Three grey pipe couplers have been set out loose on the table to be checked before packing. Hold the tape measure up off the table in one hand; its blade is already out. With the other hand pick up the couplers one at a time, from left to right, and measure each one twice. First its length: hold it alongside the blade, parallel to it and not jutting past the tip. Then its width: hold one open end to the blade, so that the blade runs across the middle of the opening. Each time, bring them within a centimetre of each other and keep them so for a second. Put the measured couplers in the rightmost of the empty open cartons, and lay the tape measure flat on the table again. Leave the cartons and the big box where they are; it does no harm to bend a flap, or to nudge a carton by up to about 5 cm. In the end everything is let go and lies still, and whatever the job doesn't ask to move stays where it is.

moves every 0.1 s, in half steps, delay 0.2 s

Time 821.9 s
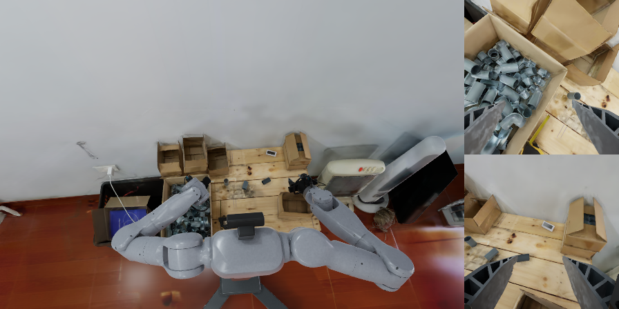C562 R570805379477566571595500531053e627734274 L456813367490592538572481567079e400761295

R430526516481492488500 L514510495486482495500e502464546
R428526515481490488500 L514508497488482495500
R451516512487492491500 L508504501494488497500
R451518514489492491500 L511506495490488495500
R441528513483494490500 L515510491487484493500e506484527
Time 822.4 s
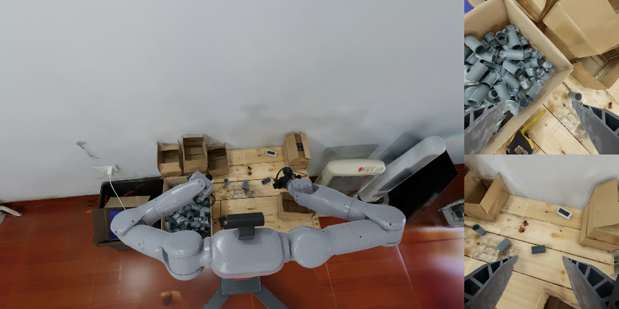C562 R555811382479579558594499535053e625725306 L460815367490595528561483578079e400753306

R430530514479492488500 L515510493488482495500
R451518510487492493500 L510506499494488497500
R451520512489492493500 L515512491492490495500
R443530511481496492500 L521518486488486495500e510490523
R428530514479494490500 L526522482486484495500e511488529
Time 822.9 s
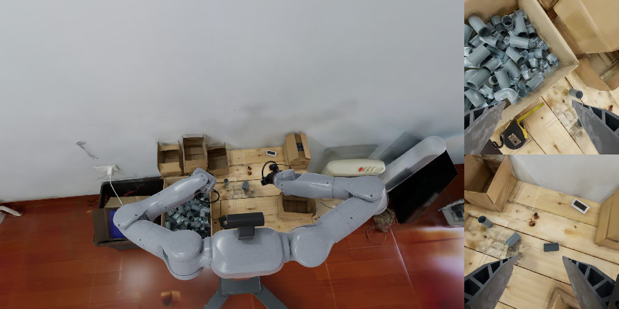C562 R543818385483588545593499537053e613719328 L463817366492598519549487586079e402751311

R451520510487494493500 L516512495494492497500
R451520512489494493500 L526522484496494498500
R443528511481496490500 L539538471494492497500
R430528514481494490500 L546548462492492495500e520508524
R451520512488496495500 L531532473494496497500e510492521
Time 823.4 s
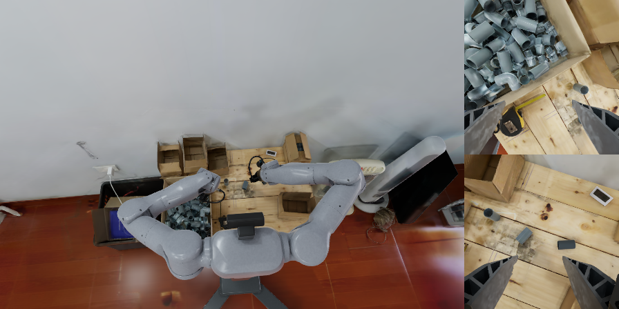C562 R529824387489595528591499540053e598720343 L470823362494599512539491592079e405752315

R455520510488496495500 L521530472496496500500
R447526509483496492500 L530540463496492498500
R435526512481496492500 L535552449492494497500
R455518506488496495500 L523532466494498497500
R471510505494498497500 L519534466494496497500e510508505
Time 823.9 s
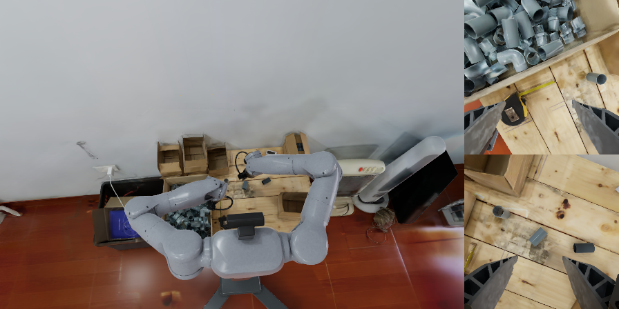C562 R515830390495599513590499543053e580723352 L479833352497600507533494594079e409756318

R480510502494498497500 L526544460496492498500e514516503
R478510504494498497500 L527548450494494499500
R484508501 L519532464494496497500
R492504501 L515528469494496497500
L517528471496494498500
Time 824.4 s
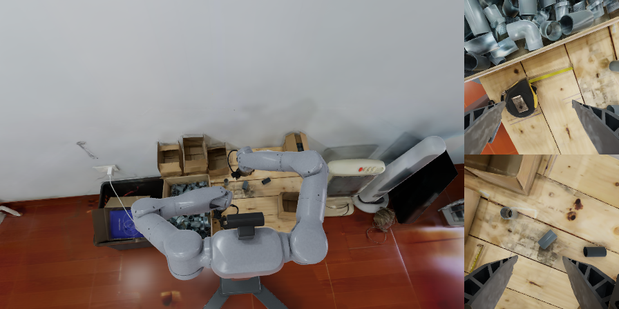C562 R511832391497600509589499545053e573725355 L485842345499600504529497596079e412761318

L517528469496496498500
L515524473
L510520479496498500500
L510516479494496499500
L503508488
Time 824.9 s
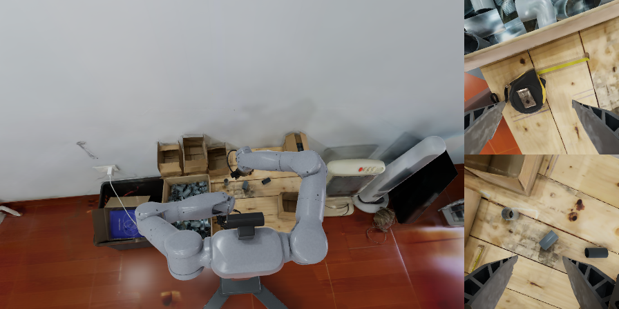C562 R510832391497600508589499545053e572726355 L488847339500600502526498597079e414766316

L505508486
L505508488
L505508484
L505508486496498500500
L505508486
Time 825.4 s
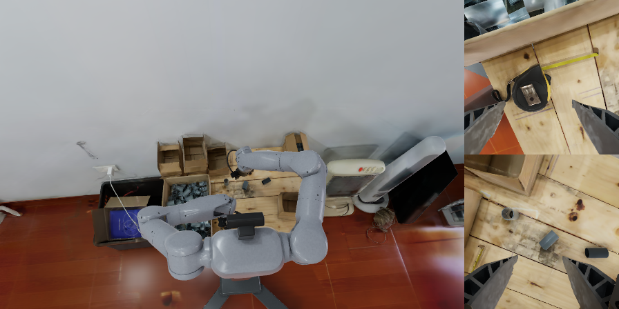C562 R510832391497600508589499545053e572726355 L489849338500600502525498597079e416770313

L503508488
L501506490
L499502494
L500500496
L500500496
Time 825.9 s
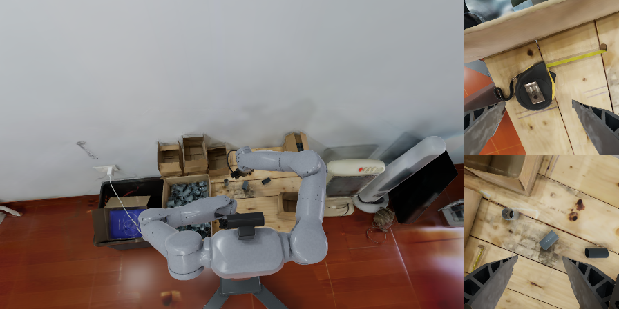C562 R510832391497600508589499545053e572726355 L490851336500600500524499597079e416771312

L501500494
L501500494
L500500496
hold
hold
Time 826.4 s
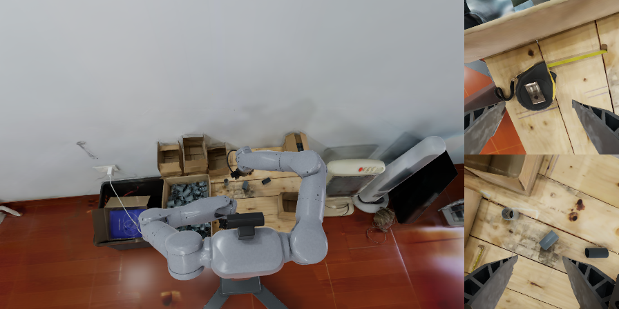C562 R510832391497600508589499545053e572726355 L490851336500600500524500597079e417772311

hold
L498514498500498500500
L498526496
L496540496
L498546496500498500500
L498546496
L498544498e513528471
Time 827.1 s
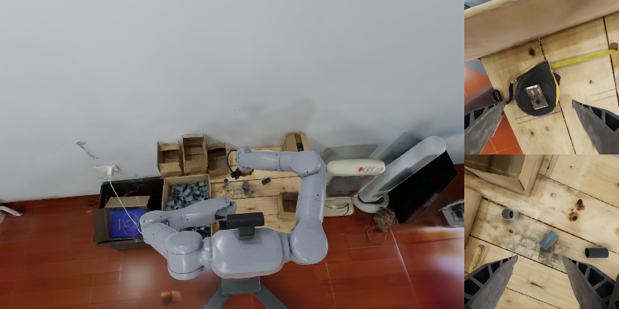C562 R510832391497600508589499545053e572726355 L490858335500600500523500597079e418775309

L498538500e513526469
L499534494
L500518498
L500506502
L500500504500500498479
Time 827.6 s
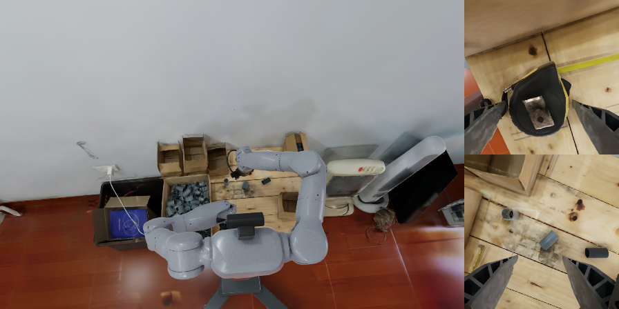C562 R510832391497600508589499545053e572726355 L490866334500600500522500597079e420779304

L498502504500500500479
L496502502502500500487
L496502502502500500487
L498502502500500500487
L498488502
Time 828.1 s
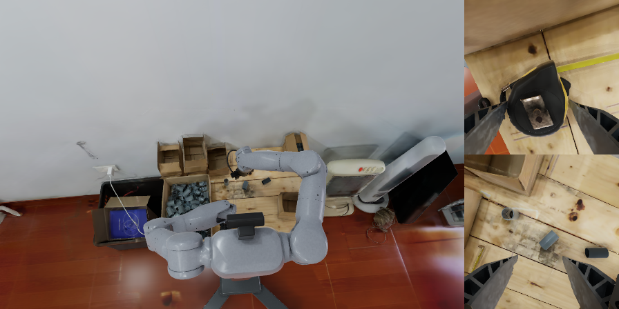C562 R510832391497600508589499545053e572726355 L490866335501600500522500597072e420779304

L496474504
L499454510506504499490
L502442518510510497490e482486500
L504450518517520493490e477488488
L506464521523524490490
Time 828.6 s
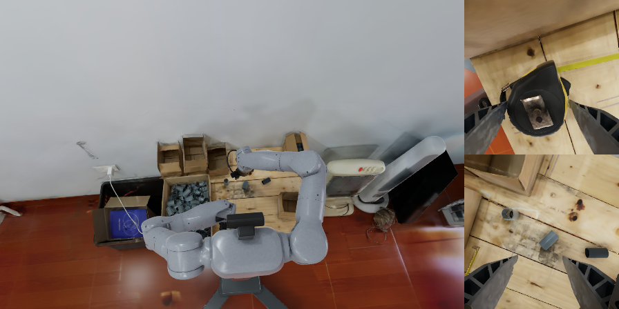C562 R510832391497600508589499545053e572726355 L490858336501600503525497597072e417777304

L502472518523526490490
L502472520523528490490
L502472522523526492490
L502472522523526492490e473484469
R488494501500498500500 L504472522525528490490e473482467
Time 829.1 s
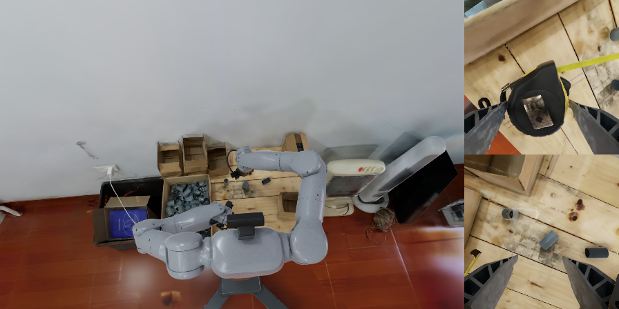C562 R510832391497600508589499545053e571726355 L491850342513597523546474585072e410773300

R476488504498496500500 L502472522525526490490
R451488510498490498500 L500474520521522492490
R434490516498484496500 L500478518519520494490
R433494510496484498500 L501482514517518493490
R445522507496486498500 L501482512515516493490
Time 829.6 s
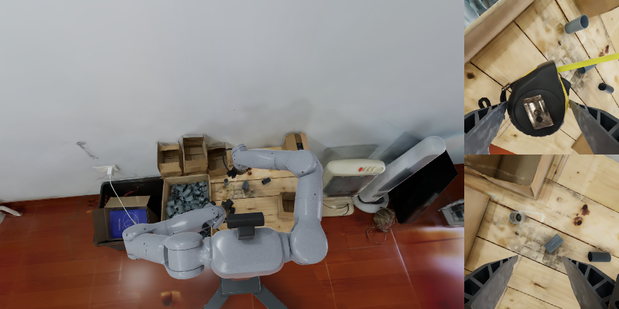C562 R501830393498600505586499552053e563728356 L492843349528588539561453563072e404767294

R455550508496484498500 L503482514514516495490
R456564502494484497500 L503480516516518495490
R474540500496492498500e444518493 L501486510511512495490
R482544496498492498500e449516491 L499486512511512495490
R487556509500488496500 L505480516515518493490
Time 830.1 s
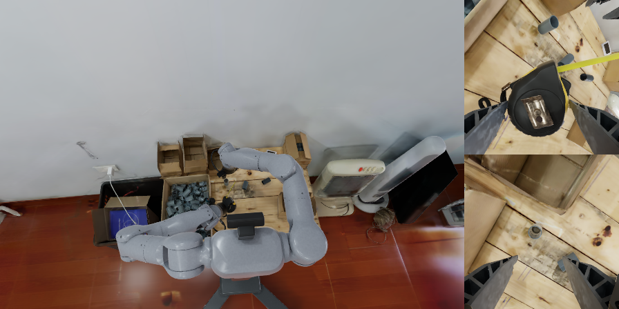C562 R491840393498600500580501560053e549736355 L493840352536582544566444550072e400763292

R486562503498488496500 L500482518516516495490
R488550497498492496500 L500480522519518494490
R490538497498494498500 L502474524523524492490
R494522497 L497472528525526492490
R500510498 L498474526525526492490
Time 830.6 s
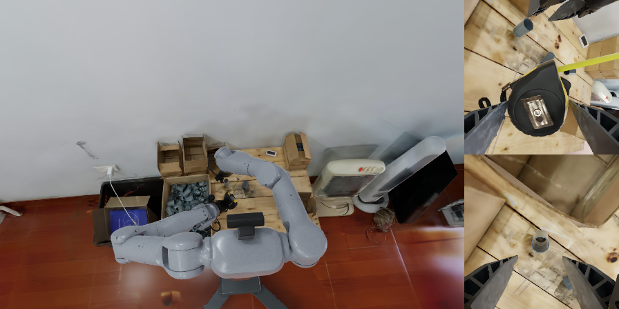C562 R488851395500600500574500567053e538743352 L495834356550571549569433527072e398759291

Re488490499 L498474526525526492490
R504502502e488488499 L500474526523526492490
R503496508 L500474526523524492490
R501496506 L498476524521520494490e500502496
L496482520514514495490e500504496
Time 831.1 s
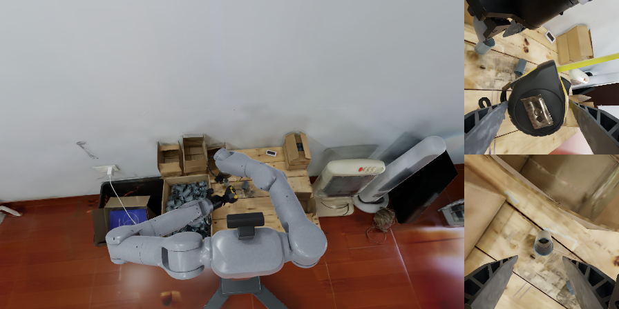C562 R487853394500600500574500568053e535744350 L496827362568556548566425494072e396755290

L499486516511512495490
L503486512511512495490
L503484512511508495490
L503486510508508497490
Re488492499 L503488510506508497490
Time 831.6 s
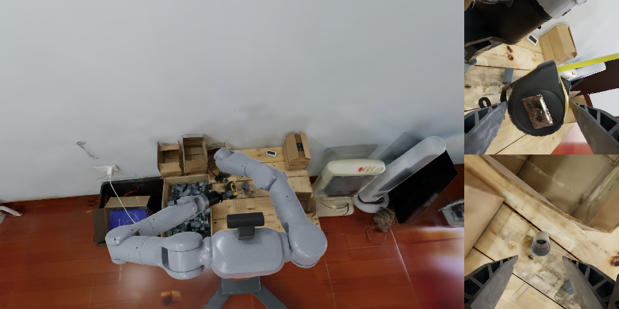C562 R488852395501600500574500567053e535744351 L496824365575548546562424479072e396755290

Re488492499 L503488510508508497490
R502498504 L503488510508508497490
L503490506504506496490
L502492504
L502494502
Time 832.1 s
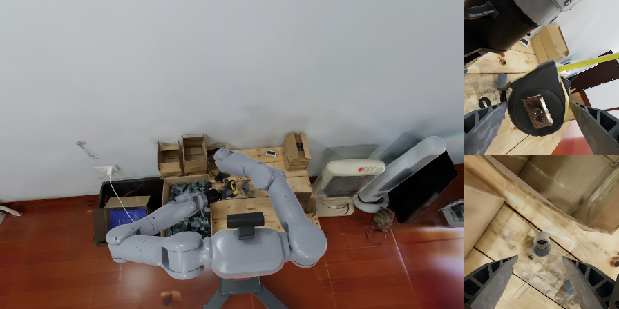C562 R488852395501600500574500568053e534743350 L496822367579544543558424470072e396755291

L502494502
L502494502
L502494502
L502496502
hold
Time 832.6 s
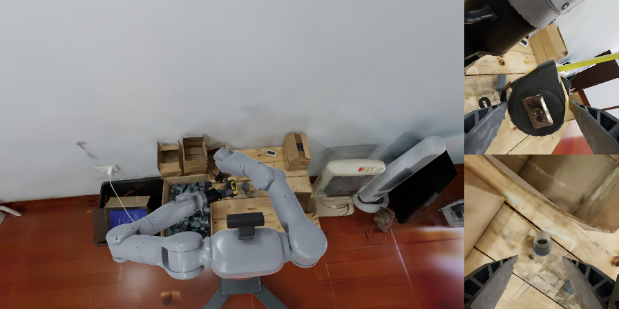C562 R488852395500600500574500568053e534743350 L496822367579543543558424470072e396755291

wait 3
R500512500
R500526502
R502544498
R501552494
R501548492
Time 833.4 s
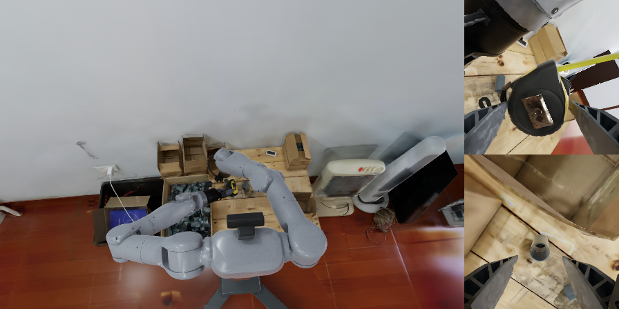C562 R488856396500600500574500567053e532748348 L496822367579543543558424470072e396755291

R499540492
R501524492500500500463
R499512492500500500463
R500502496498500500477e495508493
R504500500500502498490e495508491
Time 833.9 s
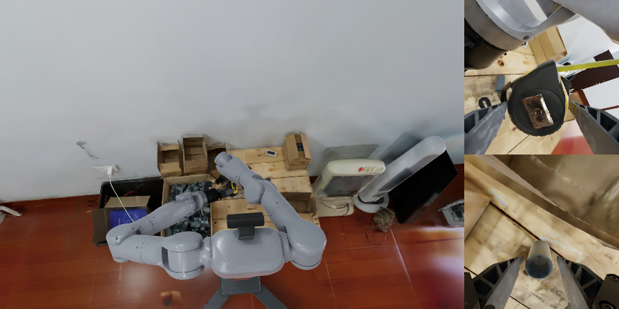C562 R487864395500600500574500568027e527758341 L496822367579543543558424470072e396755291

R503504494498500498490
R500502496498500500490e496506496
R504488500
R500474496
R534452505499500506490
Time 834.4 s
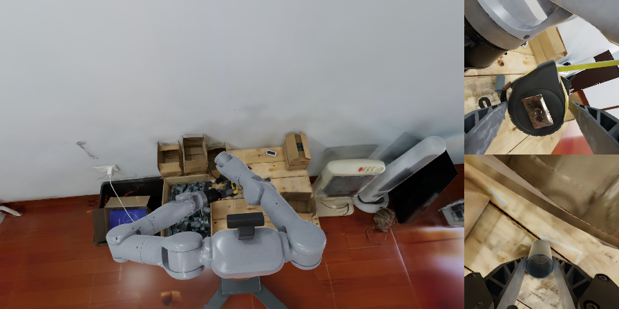C562 R487864395501600500574499567027e530755343 L496822367579543543558424470072e396755291

R564444508501502510490
R585448510501504510490
R581460511503504510490
R580470505501504510490
R552482505499504506490
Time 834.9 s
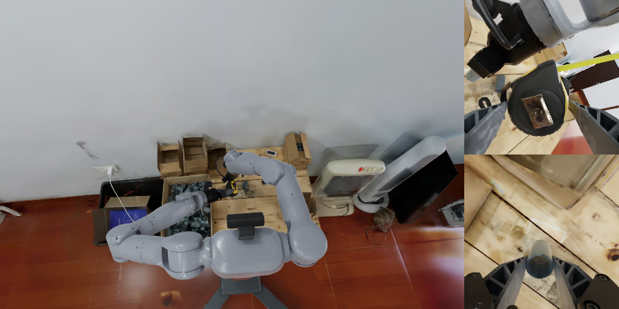C562 R499853394492600501574505567027e547737354 L496822367579543543558424470072e396755291

R554482505499504506490
R560478500501502510490
R578474503501504508490
R554484503
R557466493501504512490
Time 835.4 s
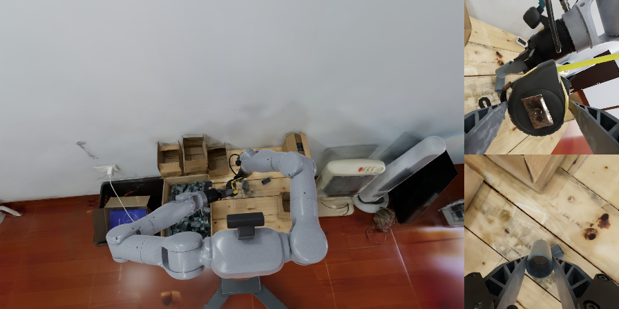C562 R514847394484599502575511565027e565727355 L496822367579543543558424470072e396755291

R572444481502504520490
R571424466502508522490
R541412452504510524490
R501410442502508522490
R479414442502506520490
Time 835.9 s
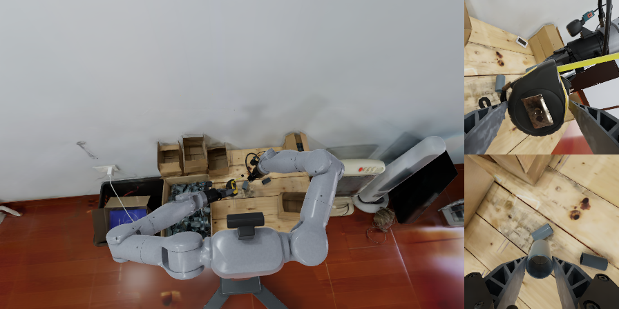C562 R525832386468594506575522562027e585715349 L496822367579543543558424470072e396755291

R459418440502504520490
R454422437502504518490
R453424441503504516490
R455426444503504516490
R460442476503502512490e522494480
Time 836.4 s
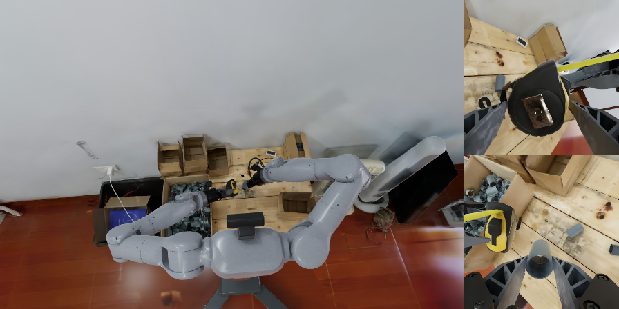C562 R515812370453588509574533559027e599706339 L496822367579543543558424470072e396755291

R466456503501500508490e505498494
R481476514
R493492513
R497498514
R497498514
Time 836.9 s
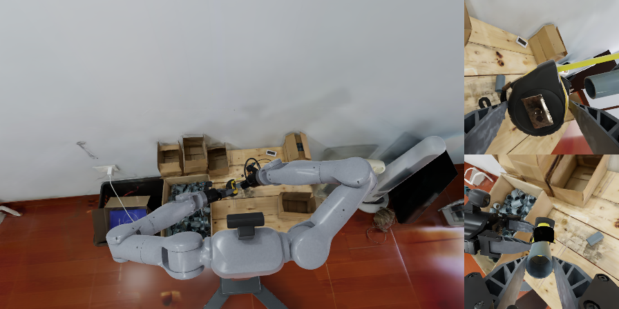C562 R508802367447584511572537559027e602703336 L496822367579543543558424470072e396755291

R497498514
R499498512
R499500508
R501502506
R502502504
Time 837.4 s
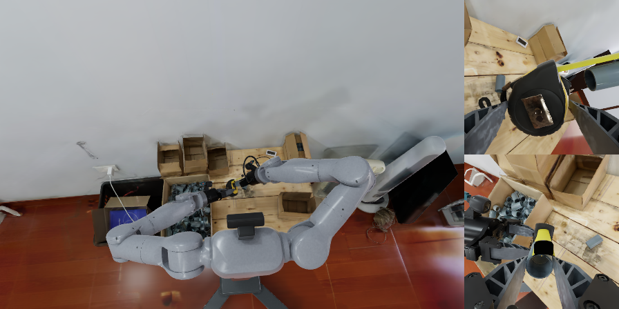C562 R507801369447584511572537559027e601703337 L496822367579543543558424470072e396755291

R502502504
R502504504
R502504502
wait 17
R500500502504502504490 L500500500494496495490
R498500502509504507490 L500500500489494493490
R498502500513508511490 L500502498485492489490
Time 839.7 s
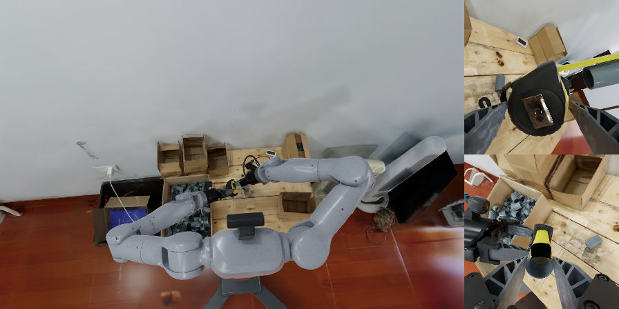C562 R507801371447584513572537559027e601704337 L496821367579543543557423472072e396756291

R496502500515510513490 L500502500483490486490
R496502500515510515490 L500502498479490484490
R496502502518510518490 L500500498478490482490
R496504504520512518490 L500502498478488482490
R492506503518512518490 L500502498476488480490
